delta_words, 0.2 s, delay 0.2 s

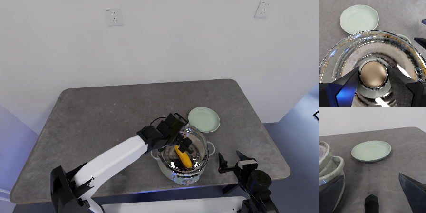R 315 693 294, -17 28 95, 98 11 14, 88. L 89 589 323, 49 76 42, 66 0 -75, 45. Camera 808, -1 76 65, 100 1 0

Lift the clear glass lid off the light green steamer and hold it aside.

R left 21 up 48 tipnear 12 ccw 4 tipright 6 close 20 L left 43 up 14 away 106 tipaway 2 ccw 11 tipright 2 close 45
